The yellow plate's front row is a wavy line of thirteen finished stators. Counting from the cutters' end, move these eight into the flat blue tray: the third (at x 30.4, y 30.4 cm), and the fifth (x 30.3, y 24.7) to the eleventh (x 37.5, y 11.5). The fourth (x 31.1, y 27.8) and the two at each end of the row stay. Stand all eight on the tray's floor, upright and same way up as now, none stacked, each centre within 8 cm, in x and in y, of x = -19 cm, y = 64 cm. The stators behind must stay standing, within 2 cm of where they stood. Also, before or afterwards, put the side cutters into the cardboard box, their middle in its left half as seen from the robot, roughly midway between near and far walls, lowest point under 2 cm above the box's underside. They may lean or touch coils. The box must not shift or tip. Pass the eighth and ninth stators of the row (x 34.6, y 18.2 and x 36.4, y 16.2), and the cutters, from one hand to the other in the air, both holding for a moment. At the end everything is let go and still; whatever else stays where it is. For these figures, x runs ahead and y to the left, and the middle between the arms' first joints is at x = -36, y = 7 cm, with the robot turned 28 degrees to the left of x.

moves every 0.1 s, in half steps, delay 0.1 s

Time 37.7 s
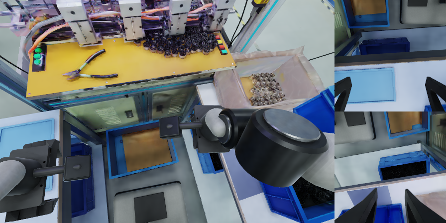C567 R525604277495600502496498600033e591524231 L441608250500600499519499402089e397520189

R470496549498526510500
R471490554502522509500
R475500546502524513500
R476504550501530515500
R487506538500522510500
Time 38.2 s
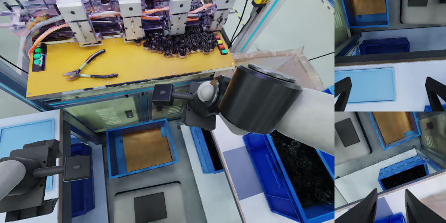C567 R519602291487599506518496598033e586530238 L441608250500600499519499402089e397520189

R490506533502520511500
R489502547505528515500
R495500560509534518500e491548506
R498506551509532518500e494548501
R505504550511530518500
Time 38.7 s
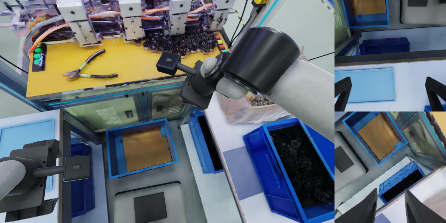C567 R517599305478596518541493591033e583541240 L441608250500600499519499402089e397520189

R507504550513532519500
R512510545511532516500
R509514540511530518500
R509512540513528519500e488556486
R512508545513530519500e488550488
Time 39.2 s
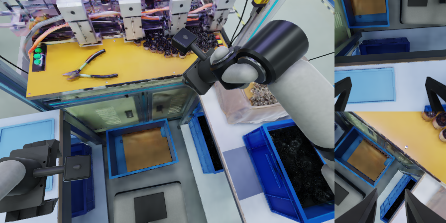C567 R520598319471588538565489575033e581556238 L441608250500600499519499402089e397520189

R509504549515530519500
R506502552516530521500
R501510547516528521500
R502514545514528521500
R500516543515528519500
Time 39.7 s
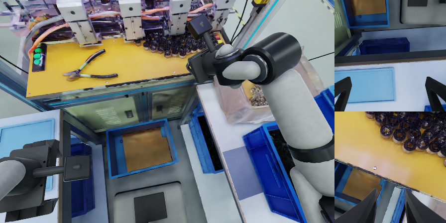C567 R523597332471576558584491554033e575569236 L441608250500600499519499402089e397520189

R499516538513526517500
R495516528510520514500
R496516520508514510500
R497514518507512507500e458538488
R499516514505512507500e454540487
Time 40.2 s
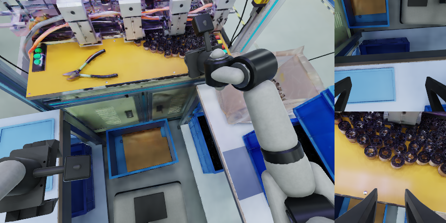C567 R523599341475566571593495538033e566578234 L441608250500600499519499402089e397520189

R489518506502508509500
R487516502501504506500
R497514506503506505500
R497512507503506507500e467522490
R497514507503506505500e463524489
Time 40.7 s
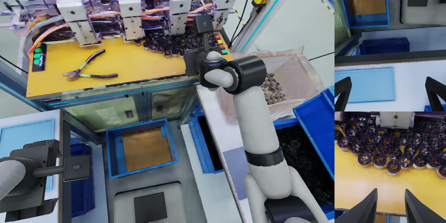C567 R523601344477563575595498531033e559583233 L441608250500600499519499402089e397520189

R494512501501504506500
R494506497
R500504498
R502504498
R500504498
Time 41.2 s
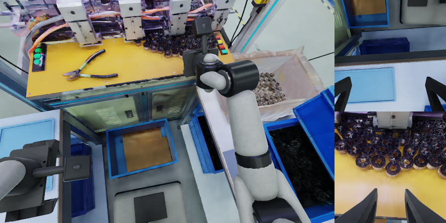C567 R522603344478562576596499528033e555585232 L441608250500600499519499402089e397520189

R500504498
R500504498
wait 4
R495514517
R492526531500504500500
R494530533
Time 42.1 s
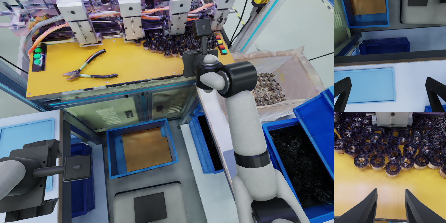C567 R523606346479562575596500527033e554585232 L441608250500600499519499402089e397520189

R488508520
R492498521e474498509
R494504521e472498509
R488510518
R493508517500502500500
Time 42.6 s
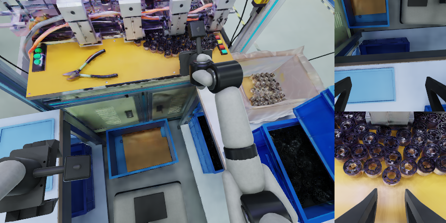C567 R521611350480563575596500526033e549585234 L441608250500600499519499402089e397520189

R497500516
R495498515
R499500514
R497502514
R495500513
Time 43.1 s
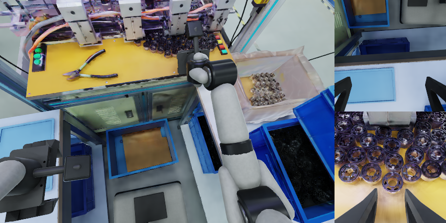C567 R520613353480563575597500525033e547583236 L441608250500600499519499402089e397520189

R496496509
R497494506
R499496504
R500496502
R499496504
hold
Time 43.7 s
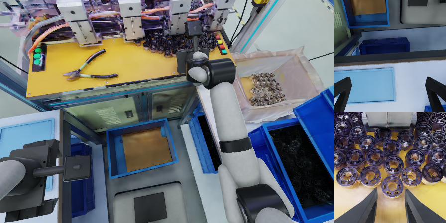C567 R520613354480563575597500525033e547582237 L441608250500600499519499402089e397520189

hold
hold
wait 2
R500500498500500500495
R500500498500500500495
R500500500500500500492
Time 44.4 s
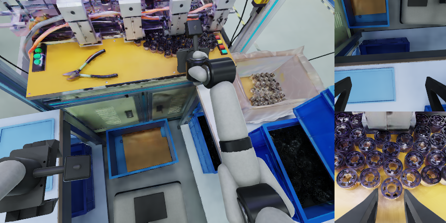C567 R520612355480562576597500525030e547582237 L441608250500600499519499402089e397520189

R500500500500500500492
R500500500500500500492
R500500500500500500492
R500500500500500500495
R500500500500500500495
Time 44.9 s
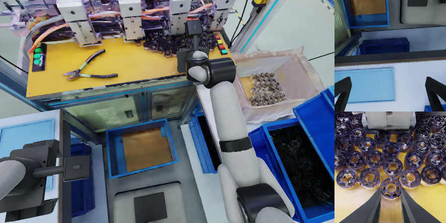C567 R520612355480562576597500525024e547582237 L441608250500600499519499402089e397520189

R500500500500500500506
hold
hold
hold
R500496498 L498496510501500494460
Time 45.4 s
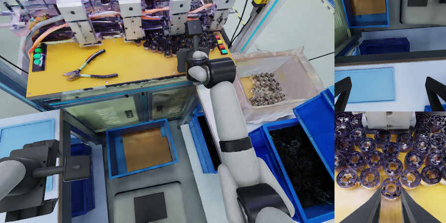C567 R520612355480562576597500525024e547582237 L441608250500600499519499402089e397520188

R500490498 L496492520503500486460
R501480496 L492490529503500482467
R501476492 L487496528504498480488
R505468485 L490494529504500478500e501482492
R508462477 L488494528502500480500e503482494
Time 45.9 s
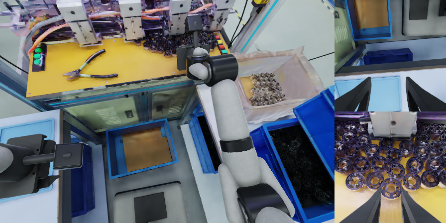C567 R518608354479561576596500527024e547582237 L442605256514599501517499401042e396519186

R495468460500490498500 L488488532503498482500
R480484445498478498500 L492478541508500481500
R465504436496470497500 L492486533504500480500
R455510434496466499500e538512471 L488492528502500480500
R470510456496476499500 L493500513501500486500
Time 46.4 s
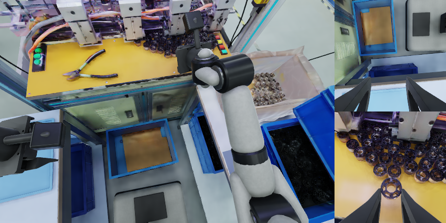C567 R513600344467560573591500541024e554584233 L440602265531595505516500401042e396517186

R474508456496478497500 L495498513501500486500
R463508446498470498500 L496494520501500484500
R469502458500476498500 L492494519500498488500
R470510456498476498500 L497496516501500486500
R461502450500470500500 L500496520501502482500
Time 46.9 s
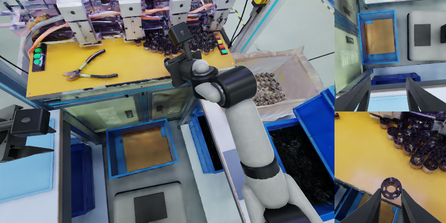C567 R505601333453561564580499560024e561585229 L438600270542591507516500401042e396519186

R464500456500474500500 L496496520501500486500
R469502459500476500500 L501496516499500485500
R461500450500470500500 L503494519501502482500
R464500456498474500500 L499496518503502486500
R467500457498476498500 L501500516501502486500
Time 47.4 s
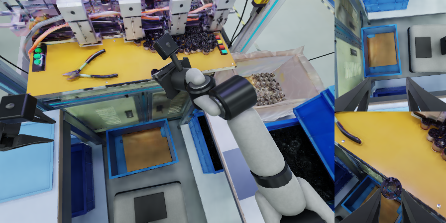C567 R495601322439561550564500577024e568582227 L437598275553584509516500401042e395522188

R461500450500470500500 L504496521499502482500
R465496459502474500500 L503496517501500486500
R471496462502476498500 L503498515501500486500
R460496452500470498500 L504496519501502482500
R465496459500474500500 L501498516503502484500
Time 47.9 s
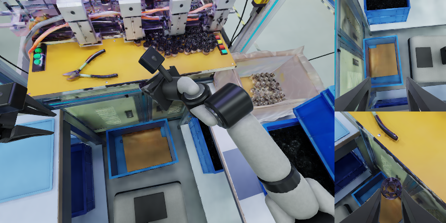C567 R486603311430562535545501589024e573579228 L437596280563577510515500401042e395525190

R470496464502476500500 L506500513501502484500
R464496454502472498500 L509500516501502482500
R467496459500476498500 L505500515501500486500
R467494461502476500500 L510504510501500486500
R463496458504470501500 L514504511501502482500
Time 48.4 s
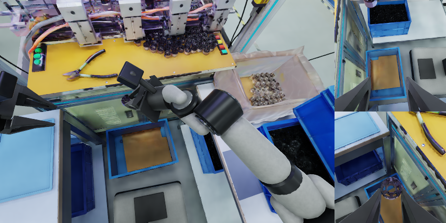C567 R477602299423562518524501597024e574575230 L438595284572568511515500401042e395531193

R469498461500474500500 L513506509501502486500
R467504469500476498500 L520512504501502484500
R464506477502476498500 L526514501503502482500
R461502472500476500500 L522516500501500486500
R462500485500484502500 L522516500500500492500
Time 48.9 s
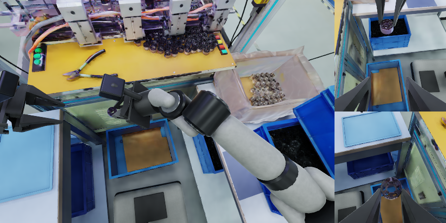C567 R468603290422562500500501600024e573572233 L441597286581558511514501401042e396536195

R466502498502490500500 L520510504501500494500
R466504496502490500500 L520510504
R471502494500490500500 L516512503
R478500500500494500500 L512510502501500496500
R482498499502496502500 L510510502
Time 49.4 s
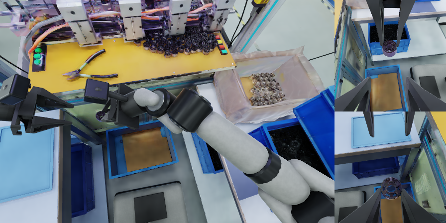C567 R461605289422562493492501600024e568572236 L445599286583555511513501401042e397539196

R482498497502496502500 L508510500
R484502497500496500500 L508508500
R484502497500496500500 L508506501
R484498497500494500500 L508508501
R488500498 L508508500
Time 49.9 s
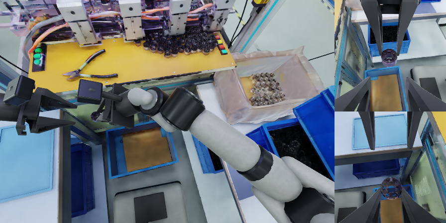C567 R458605288422562491489500599024e566572237 L447600287584554511513501401042e397540197

R492500499 L506508499
R496498499 L502508498
R496498499 L502506498
R496498499 L502506498
L502506498
L502504498
hold
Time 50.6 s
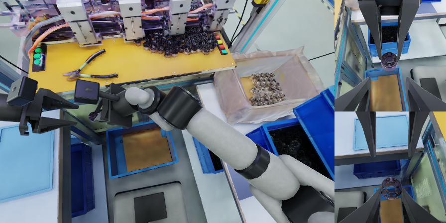C567 R457605288422562490487500599024e565572238 L447601287584554512513501401042e397541197

hold
hold
L512508502
L522514504
L526516501
L516510499
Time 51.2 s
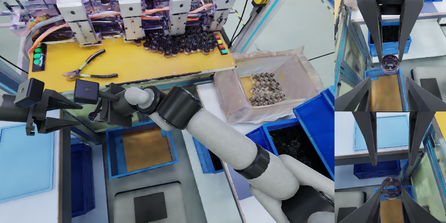C567 R457605288422562490487500599024e565572238 L450603287583554512514500401042e398542197

L512506500
L512504502
L514506501
L512506500
L512506500
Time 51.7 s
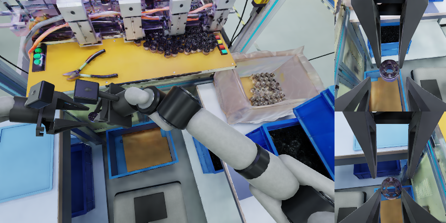C567 R457605288422562490487500599024e565572238 L453605287583554512514500401042e399544198

L512506500
L510506500
L508502500
hold
hold
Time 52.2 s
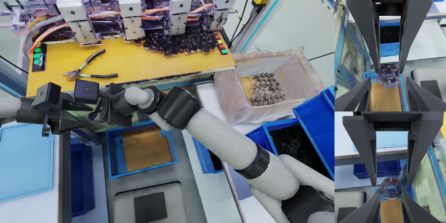C567 R457605288422562490487500599024e565572238 L455606288583554512514500401042e399545199

hold
L502498500500500498495
L500500500500500498495
L500500500500500498492
L500498500500500498492
L500498502500500500492
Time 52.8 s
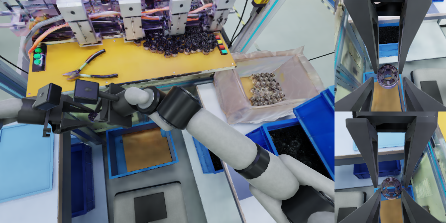C567 R457605288422562490487500599024e565572238 L455606287584554511514500401033e399545199

L500498502500500500492
L500498500500500500492
L500498500500500500492
L498500500500500500495
L498500502500500500495
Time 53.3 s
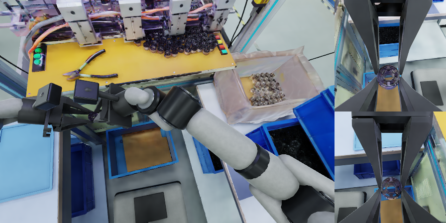C567 R457605288422562490487500599024e565572238 L455606287584553511514500401025e399545199

L498498500500500500506
hold
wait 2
R500500500500500500514
R500500500500500500508
hold
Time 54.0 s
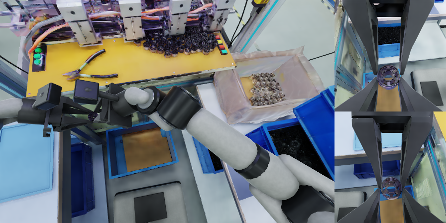C567 R457605288422562490487500599030e565572238 L455606287584553512514500401025e399545199

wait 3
R506496501 L496498501
R512492502 L488494500
R526482503500504500500 L476484497500496500500
R540472506500506500500 L463478493500490500500
R555476523500516500500 L447488492500478502500
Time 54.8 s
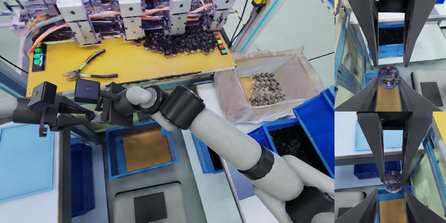C567 R458602288421561490487499599032e567571238 L453604287584552513515500401025e398544198

R567490535498522498500 L440500495500470502500
R567502543496524497500 L432522491500464502500
R561510542496522497500 L432542485498462500500
R539508528498516498500 L457538482496476499500
R539508528498516498500 L456536484496476499500
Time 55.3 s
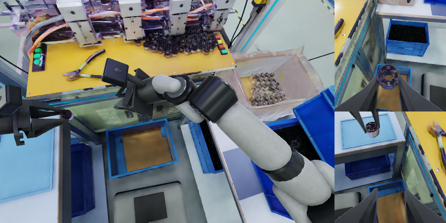C567 R471598298421561503503498600032e573570235 L438606286578553535540501409025e395538190

R546506537498518498500 L449536490498468500500
R544508537498516498500 L453532491498474502500
R542508535496516497500 L454540483496474501500
R548510538496518499500 L445540488500468500500
R544512535498516498500 L452536487498474500500
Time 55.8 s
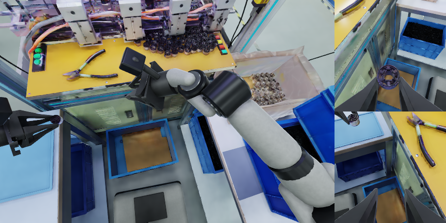C567 R479597305421560512514499599032e575570234 L427612286568552552560501420025e394538186

R544512535498516498500 L452542483496474499500
R547510540498518498500 L443542487498468500500
R544510535496516497500 L452536487498474502500
R544510535496516497500 L452542483496474501500
R548508538498518500500 L443540489498468500500
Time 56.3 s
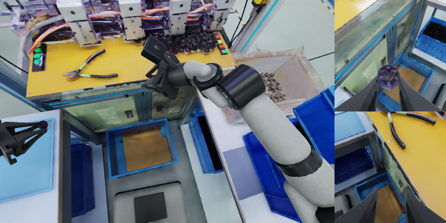C567 R489598315424561521526498597032e577570233 L415620284554552566577501436025e394539183

R542506535498518500500 L451534489498474500500
R543508533496516499500 L452540485498474502500
R546508537496518499500 L443540487500468502500
R542508535498516498500 L454536487498474500500
R538504534498516500500 L454538485496474499500
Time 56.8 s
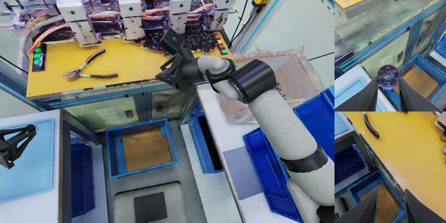C567 R499599324427561531539499592032e577570233 L402628282536552577590501457025e394542182

R542504538498518500500 L447536492500468500500
R538506534498516500500 L456530494500474500500
R540504534498516500500 L458540488498474500500
R543504541498518500500 L449542490500468500500
R540504536498516500500 L459534490500474500500
